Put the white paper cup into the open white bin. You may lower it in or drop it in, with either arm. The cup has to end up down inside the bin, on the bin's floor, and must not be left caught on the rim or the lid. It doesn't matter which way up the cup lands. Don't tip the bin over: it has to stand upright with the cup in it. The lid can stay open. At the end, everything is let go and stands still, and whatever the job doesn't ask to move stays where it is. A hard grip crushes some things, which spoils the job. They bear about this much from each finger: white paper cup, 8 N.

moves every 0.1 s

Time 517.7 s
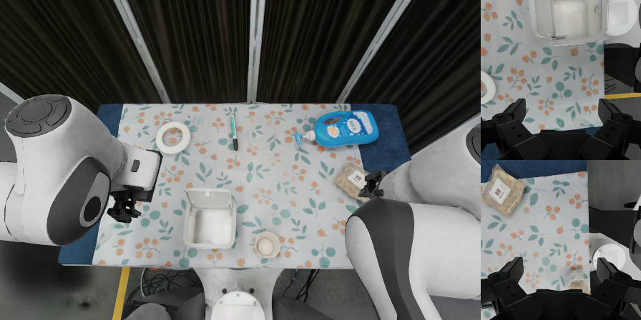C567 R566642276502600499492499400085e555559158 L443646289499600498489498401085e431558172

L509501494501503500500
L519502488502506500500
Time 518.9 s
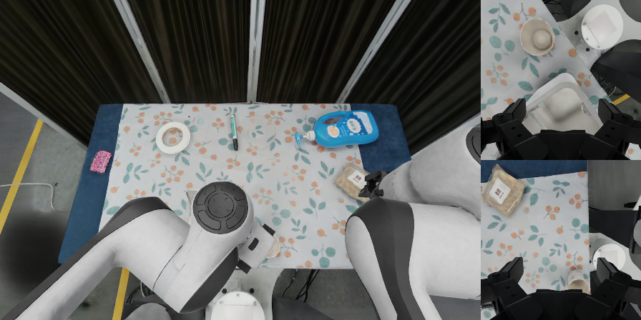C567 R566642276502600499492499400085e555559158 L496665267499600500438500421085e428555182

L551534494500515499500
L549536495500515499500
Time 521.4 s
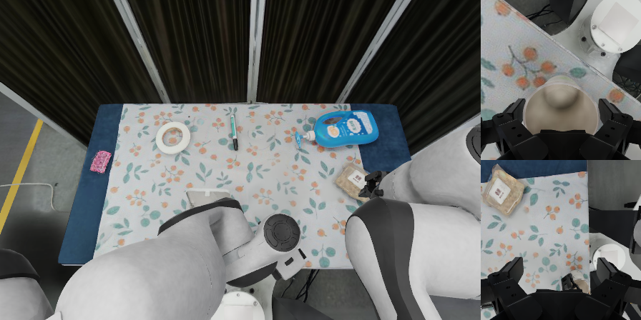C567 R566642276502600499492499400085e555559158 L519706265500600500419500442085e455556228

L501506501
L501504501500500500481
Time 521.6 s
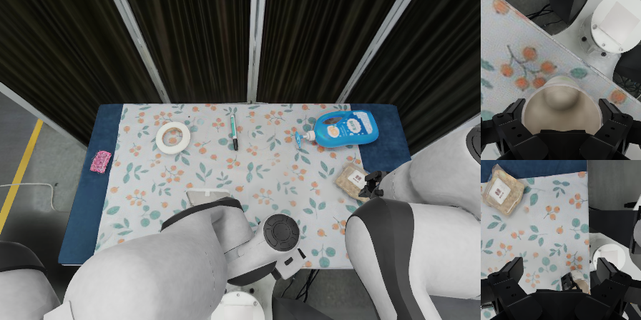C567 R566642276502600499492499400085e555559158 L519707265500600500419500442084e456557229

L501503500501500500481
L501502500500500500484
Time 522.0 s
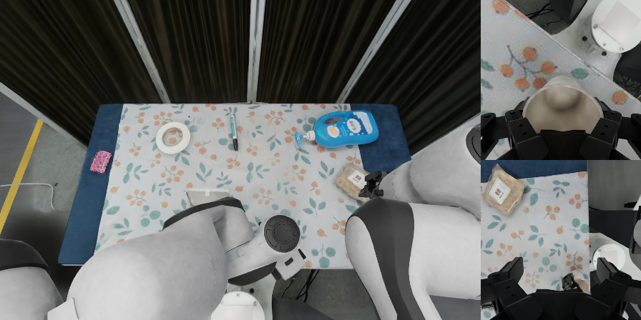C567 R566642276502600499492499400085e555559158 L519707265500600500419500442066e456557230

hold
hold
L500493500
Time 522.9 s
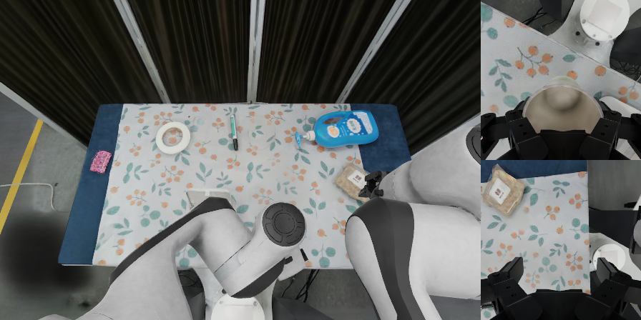C567 R566642276502600499492499400085e555559158 L516682267500600501409500459066e443551205

L477448508499515500500
L469454511499515500500
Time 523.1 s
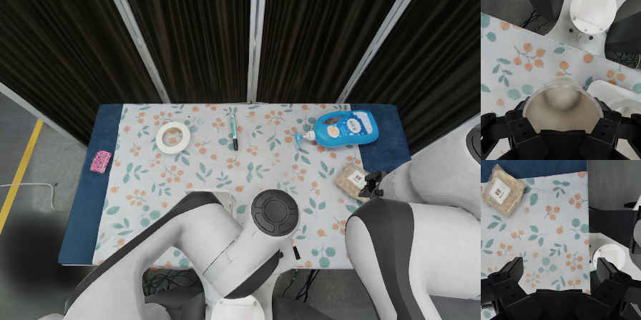C567 R566642276502600499492499400085e555559158 L510672269499600501405500470066e437551196

L464459512499515499500
L455472513499514499500
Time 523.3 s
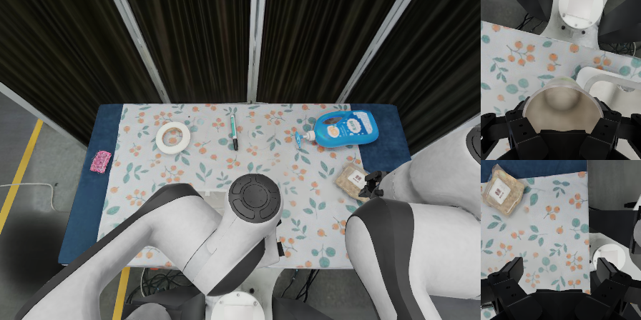C567 R566642276502600499492499400085e555559158 L502664272500600500402500480066e431552190

L450482513500514500500
L449496511500514500500
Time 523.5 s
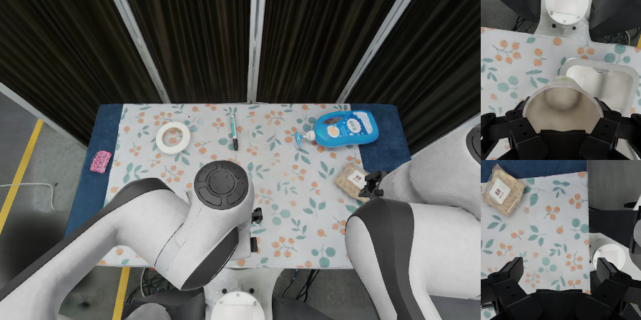C567 R566642276502600499492499400085e555559158 L492661275500600500400500491066e427554185

L454504509500513500500
L466509506500509500500
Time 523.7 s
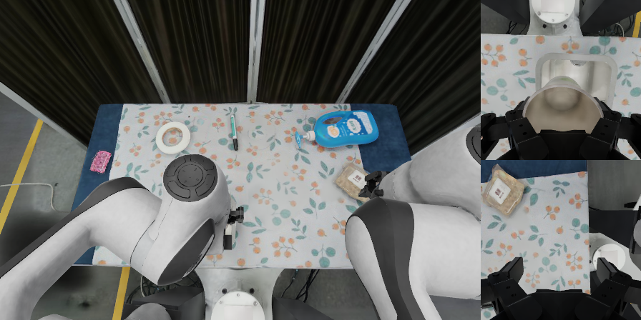C567 R566642276502600499492499400085e555559158 L483662276500600499400500499066e424554183

L478508505501506500500
L491503502
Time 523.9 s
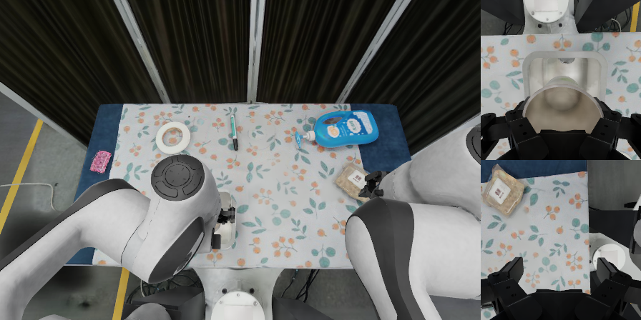C567 R566642276502600499492499400085e555559158 L479663277500600500400500503066e424555182

L496501501
hold
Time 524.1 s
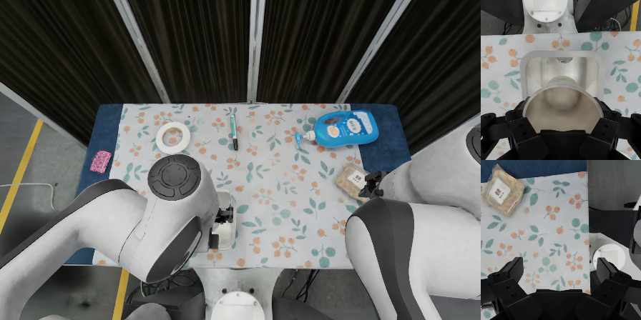C567 R566642276502600499492499400085e555559158 L479663277500600500400500503066e423555182

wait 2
L499509499
L498519499
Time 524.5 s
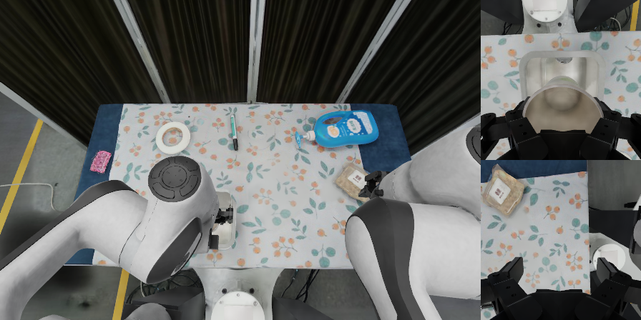C567 R566642276502600499492499400085e555559158 L478665277500600500400500503066e424555182

L499525500
L501522502
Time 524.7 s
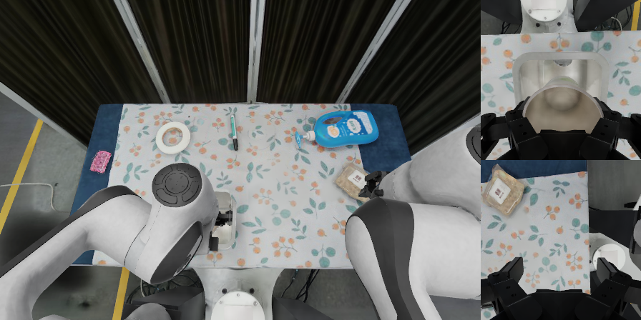C567 R566642276502600499492499400085e555559158 L478671277500600500400500503066e425554185

L501515501
L500512500
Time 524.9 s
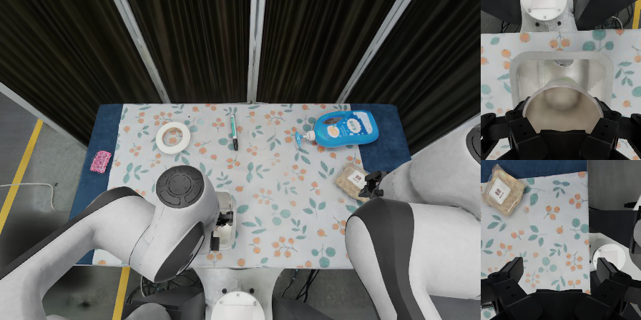C567 R566642276502600499492499400085e555559158 L478673277500600500400500503066e426553187

L500507500
L501507501
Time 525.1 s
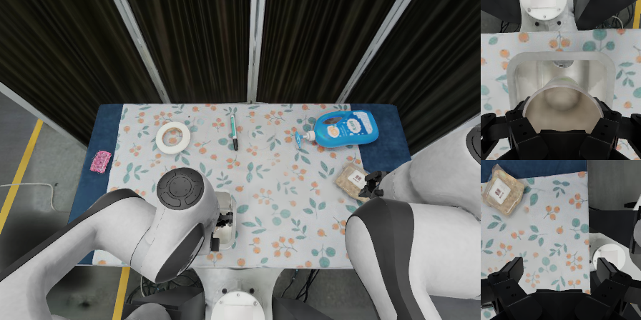C567 R566642276502600499492499400085e555559158 L478675277500600500400500503066e427553188

L501507501
L501509500
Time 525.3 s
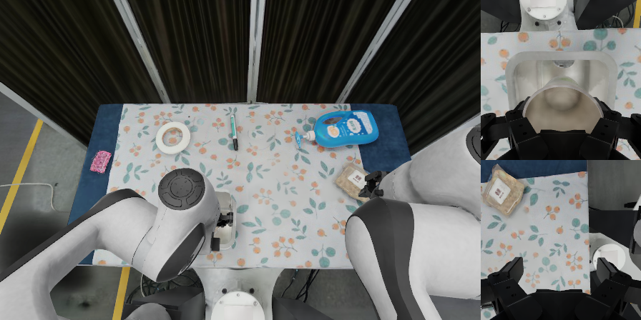C567 R566642276502600499492499400085e555559158 L478676277500600500400500504066e427552189

L500508500
L501507500
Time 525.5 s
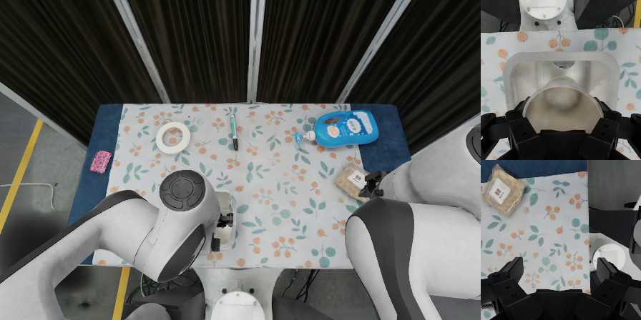C567 R566642276502600499492499400085e555559158 L478678277500600500400500504066e428552191

L501507500
L501504500
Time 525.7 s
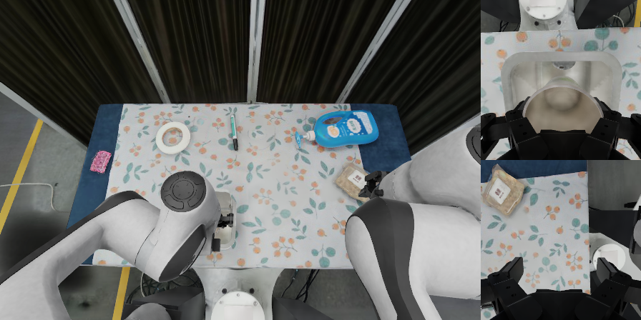C567 R566642276502600499492499400085e555559158 L478679277500600500400500504066e429552191

hold
hold
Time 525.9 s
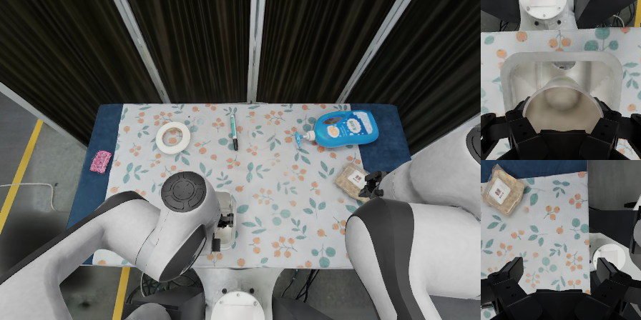C567 R566642276502600499492499400085e555559158 L478679277500600500400500504066e429552192

hold
hold
L500499500500500500519
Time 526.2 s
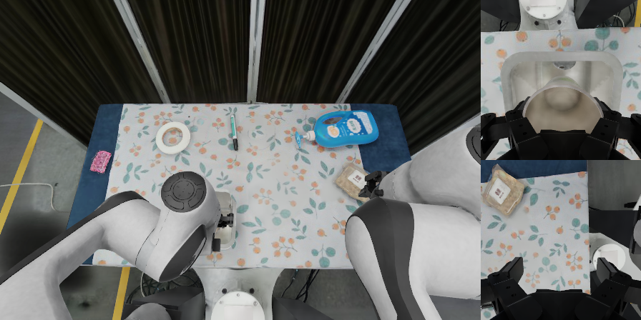C567 R566642276502600499492499400085e555559158 L478679277500600500400500503067e429552192

L500499500500500500519
L500498500500500500516
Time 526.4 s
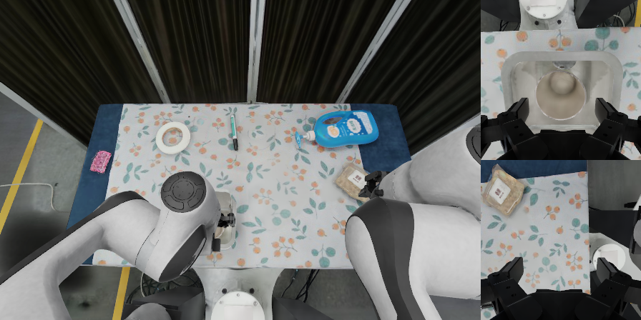C567 R566642276502600499492499400085e555559158 L478679277500600501400500503082e429552191

L500497500500500500507
L500486500
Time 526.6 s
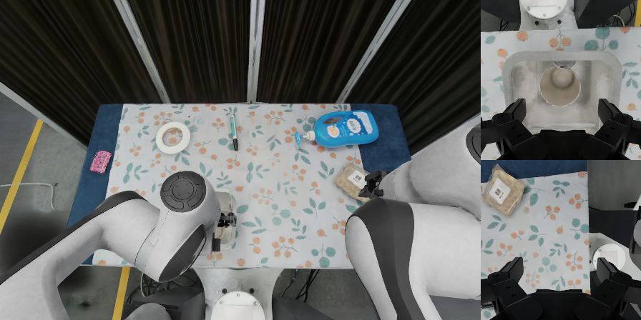C567 R566642276502600499492499400085e555559158 L478678277500600501400500504085e428552190

L500475500
L500457499
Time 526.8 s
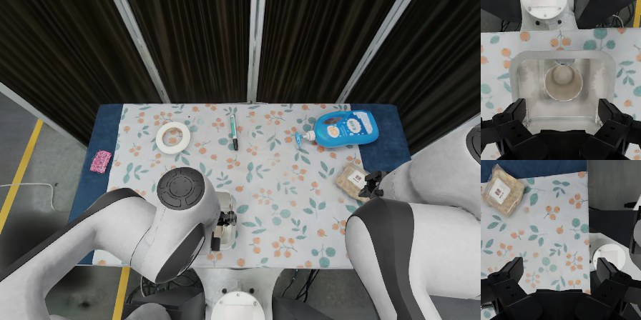C567 R566642276502600499492499400085e555559158 L479671277500600501400500504085e426553186

L499448499
L499453499
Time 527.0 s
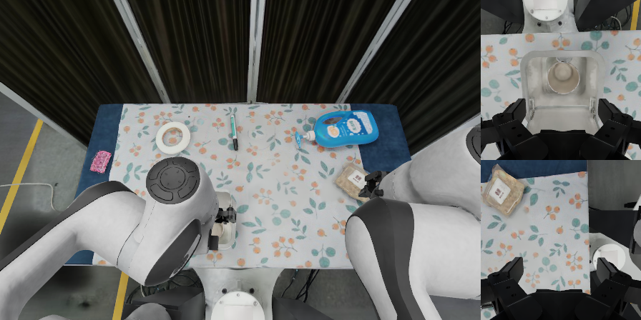C567 R566642276502600499492499400085e555559158 L479660277501600501400500503085e422556180

L499465500
L499487501
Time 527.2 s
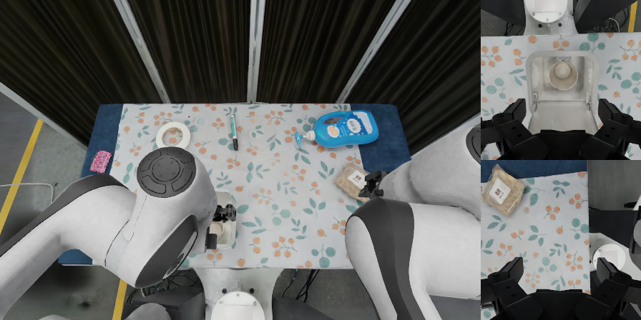C567 R566642276502600499492499400085e555559158 L479654277500600501400500503085e421557177

L498497501
L498502500
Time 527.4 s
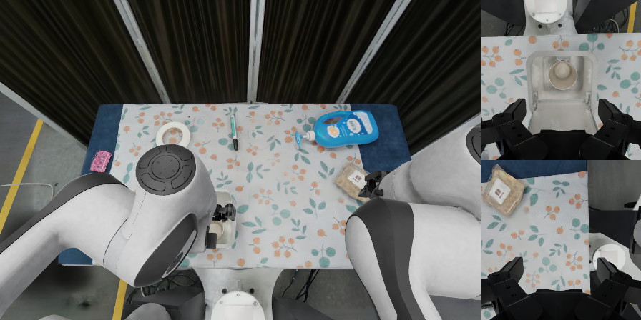C567 R566642276502600499492499400085e555559158 L479654277500600500400500503085e421557177

hold
hold
hold
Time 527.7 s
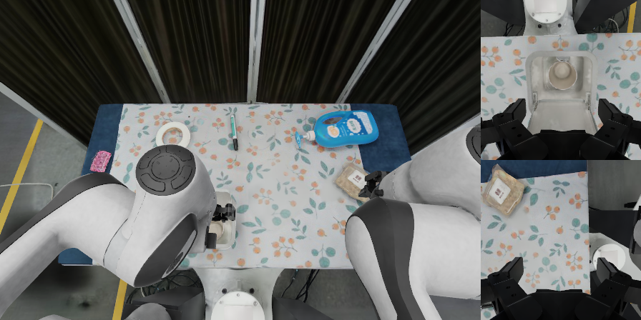C567 R566642276502600499492499400085e555559158 L478654277500600500400500503085e421557177

hold
hold
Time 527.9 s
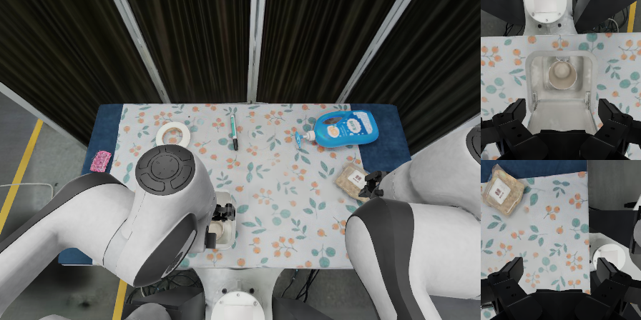C567 R566642276502600499492499400085e555559158 L478654277500600500400500503085e421557177

hold
hold
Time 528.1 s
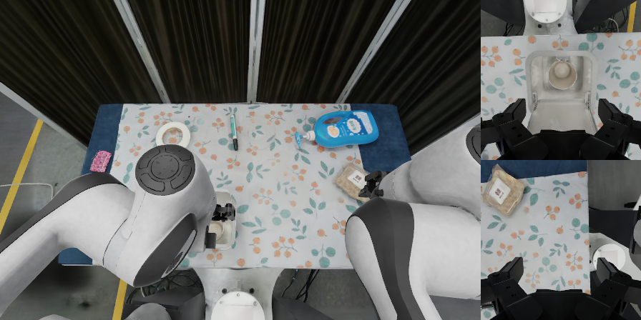C567 R566642276502600499492499400085e555559158 L478654277500600501400500503085e421557177

hold
hold
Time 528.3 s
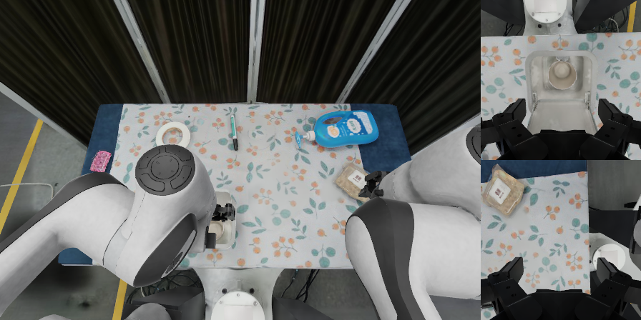C567 R566642276502600499492499400085e555559158 L478654277500600501400500503085e421557177

hold
hold
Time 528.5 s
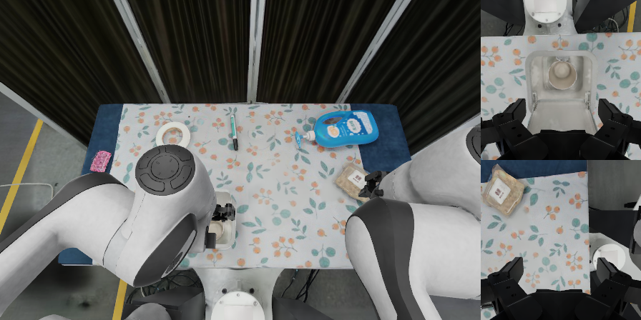C567 R566642276502600499492499400085e555559158 L478654277500600501400500503085e421557177

hold
hold
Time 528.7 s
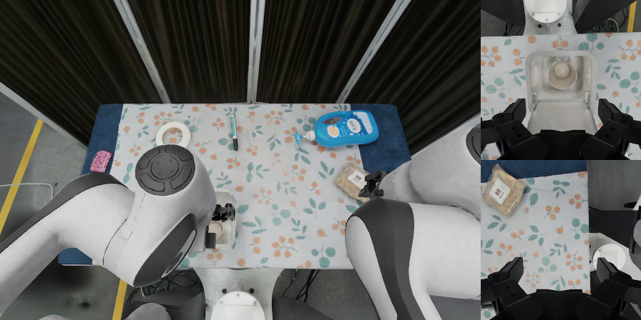C567 R566642276502600499492499400085e555559158 L478654277500600501400500503085e421557177

hold
hold
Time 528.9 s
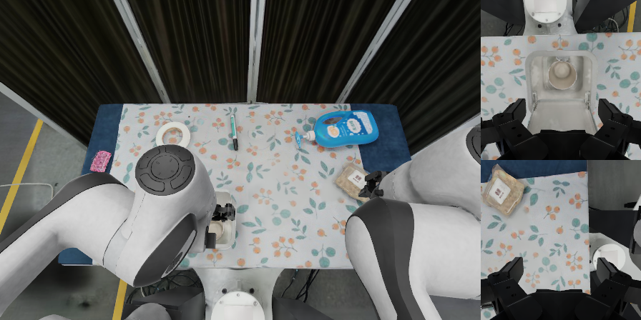C567 R566642276502600499492499400085e555559158 L478654277500600501400500503085e421557177

done
